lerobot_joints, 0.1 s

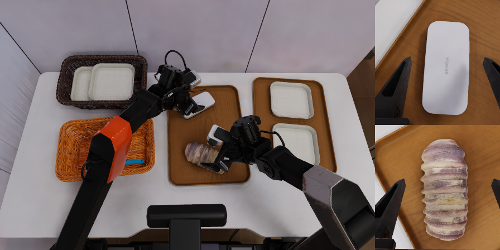R joints 33 97 -56 6 21 -23, 291 -76 83, 31 63 -71, 89 -46 -2, 93. L joints -33 142 -130 29 -15 15, 488 -36 66, 41 -60 -68, -81 -58 2, 79. Camera -1 3 860, 44 -1 -90, -1 -100 1
{"right_j1.pos": 32.7, "right_j2.pos": 97.0, "right_j3.pos": -55.7, "right_j4.pos": 6.4, "right_j5.pos": 20.9, "right_j6.pos": -23.1, "right_grip.pos": 99, "left_j1.pos": -32.8, "left_j2.pos": 142.2, "left_j3.pos": -129.9, "left_j4.pos": 29.1, "left_j5.pos": -15.4, "left_j6.pos": 15.0, "left_grip.pos": 85}

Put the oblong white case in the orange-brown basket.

{"right_j1.pos": 32.9, "right_j2.pos": 97.1, "right_j3.pos": -55.6, "right_j4.pos": 6.6, "right_j5.pos": 21.1, "right_j6.pos": -23.3, "right_grip.pos": 100, "left_j1.pos": -32.8, "left_j2.pos": 142.2, "left_j3.pos": -129.9, "left_j4.pos": 29.1, "left_j5.pos": -15.3, "left_j6.pos": 14.9, "left_grip.pos": 85}
